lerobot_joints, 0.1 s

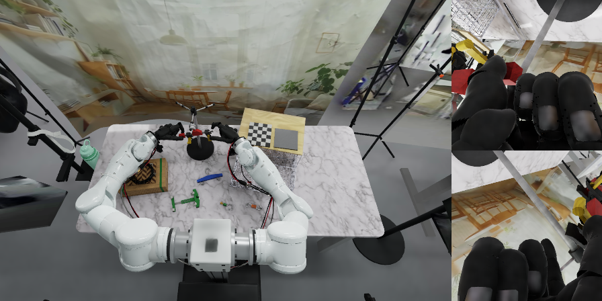R joints -55 -67 45 -79 -14 3 2, 582 37 268, 5 99 -14, -100 5 0, 47, tips -9 -116 196, 12 -163 198, 11 -119 113, 15 -111 103, 21 -114 97. L joints 37 -36 -24 -72 -6 -23 -5, 580 195 256, -5 -85 -53, 100 -6 0, 15, tips -21 144 197, -16 155 197, -11 118 119, -7 115 105, 2 117 92. Camera -141 -50 1289, 52 2 -85, 2 -100 -1
{"right_j1.pos": -54.6, "right_j2.pos": -67.4, "right_j3.pos": 44.9, "right_j4.pos": -79.3, "right_j5.pos": -13.8, "right_j6.pos": 2.8, "right_j7.pos": 1.8, "right_grip.pos": 51, "right_thumb_x.pos": -9.3, "right_thumb_y.pos": -116.1, "right_thumb_z.pos": 195.7, "right_index_x.pos": 12.2, "right_index_y.pos": -163.5, "right_index_z.pos": 197.9, "right_middle_x.pos": 10.6, "right_middle_y.pos": -119.1, "right_middle_z.pos": 113.5, "right_ring_x.pos": 14.7, "right_ring_y.pos": -111.2, "right_ring_z.pos": 102.9, "right_little_x.pos": 21.5, "right_little_y.pos": -114.4, "right_little_z.pos": 96.8, "left_j1.pos": 37.3, "left_j2.pos": -35.6, "left_j3.pos": -24.4, "left_j4.pos": -72.5, "left_j5.pos": -5.8, "left_j6.pos": -23.1, "left_j7.pos": -5.1, "left_grip.pos": 16, "left_thumb_x.pos": -21.5, "left_thumb_y.pos": 143.8, "left_thumb_z.pos": 197.2, "left_index_x.pos": -16.2, "left_index_y.pos": 155.4, "left_index_z.pos": 196.9, "left_middle_x.pos": -11.2, "left_middle_y.pos": 118.1, "left_middle_z.pos": 118.9, "left_ring_x.pos": -7.2, "left_ring_y.pos": 114.5, "left_ring_z.pos": 105.3, "left_little_x.pos": 1.9, "left_little_y.pos": 117.3, "left_little_z.pos": 92.1}

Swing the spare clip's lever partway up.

{"right_j1.pos": -53.7, "right_j2.pos": -68.7, "right_j3.pos": 44.6, "right_j4.pos": -72.7, "right_j5.pos": -14.4, "right_j6.pos": -1.3, "right_j7.pos": 0.3, "right_grip.pos": 55, "right_thumb_x.pos": -10.2, "right_thumb_y.pos": -115.5, "right_thumb_z.pos": 195.9, "right_index_x.pos": 12.3, "right_index_y.pos": -163.3, "right_index_z.pos": 197.9, "right_middle_x.pos": 10.6, "right_middle_y.pos": -119.1, "right_middle_z.pos": 113.5, "right_ring_x.pos": 14.7, "right_ring_y.pos": -111.2, "right_ring_z.pos": 102.9, "right_little_x.pos": 20.8, "right_little_y.pos": -114.9, "right_little_z.pos": 96.2, "left_j1.pos": 37.3, "left_j2.pos": -35.5, "left_j3.pos": -24.5, "left_j4.pos": -72.3, "left_j5.pos": -5.9, "left_j6.pos": -23.1, "left_j7.pos": -5.1, "left_grip.pos": 3, "left_thumb_x.pos": -21.6, "left_thumb_y.pos": 144.1, "left_thumb_z.pos": 197.1, "left_index_x.pos": -16.2, "left_index_y.pos": 155.5, "left_index_z.pos": 196.9, "left_middle_x.pos": -11.2, "left_middle_y.pos": 118.1, "left_middle_z.pos": 118.9, "left_ring_x.pos": -7.2, "left_ring_y.pos": 114.5, "left_ring_z.pos": 105.3, "left_little_x.pos": 1.9, "left_little_y.pos": 117.3, "left_little_z.pos": 92.1}
